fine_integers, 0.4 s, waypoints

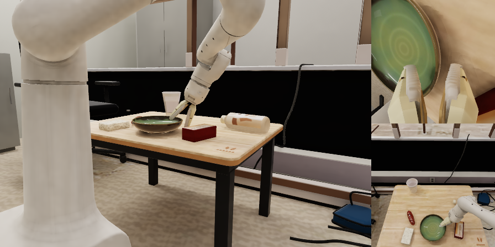R 426 -106 47, -18 47 -87, 30 -81 -50, 50. Camera -415 -649 225, 84 51 -18, 52 -85 0
42596,-10595,4736,-25810,-4646,1324,4986

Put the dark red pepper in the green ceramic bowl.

44686,-8143,9343,-26721,-4940,1023,6050
